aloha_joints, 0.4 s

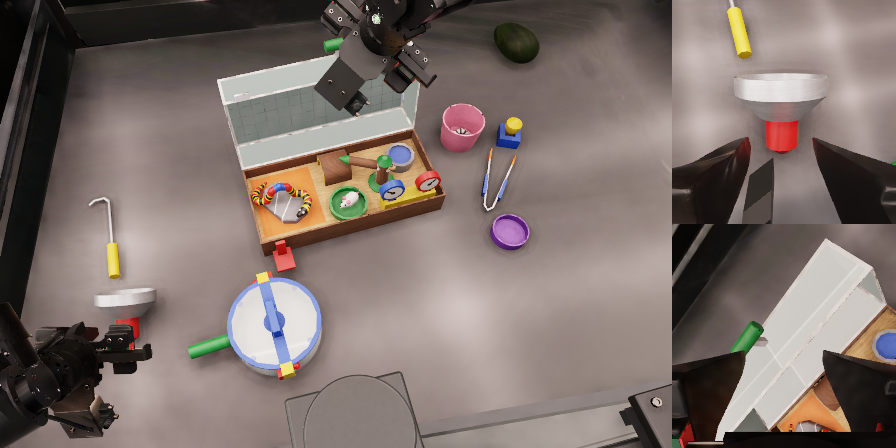R joints 15 141 85 1 7 -116, 538 -129 234, 58 2 -81, -63 -62 -46, 61. L joints 19 164 38 67 22 -155, 290 283 62, 55 -20 -81, -23 -97 9, 48. Camera 32 38 713, 47 -11 -88, -24 -97 0
[0.327, 2.865, 0.661, 1.171, 0.385, -2.703, 0.57, 0.259, 2.454, 1.489, 0.019, 0.130, -2.019, 0.73]

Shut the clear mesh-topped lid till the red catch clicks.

[0.327, 2.865, 0.661, 1.171, 0.385, -2.703, 0.58, 0.286, 2.482, 1.541, 0.052, 0.142, -1.970, 0.74]
